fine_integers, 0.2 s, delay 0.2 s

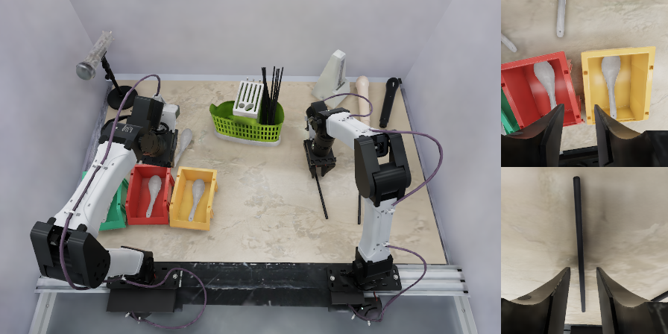R 336 -211 20, 1 0 -100, 13 -99 0, 30. L 281 246 189, 44 -9 -89, -18 -98 1, 30. Camera -152 11 975, 47 0 -88, 1 -100 0
33640,-21084,2004,31339,2049,86,2978,28108,24625,18859,29970,-2661,7162,3042

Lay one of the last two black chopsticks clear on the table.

33574,-20884,810,31259,2183,-482,2649,28108,24625,18859,29970,-2661,7162,3086
